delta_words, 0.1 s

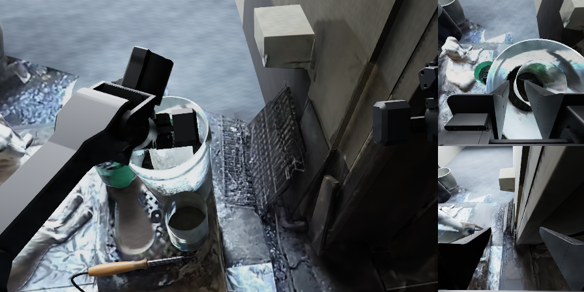R 308 424 387, -11 67 73, 99 2 14, 86. L -133 494 397, -8 81 58, 99 0 15, 27. Camera 700, 0 80 60, 100 0 0

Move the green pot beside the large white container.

R right 0 L left 5 up 33 near 9 ccw 1 tipright 2 open 13
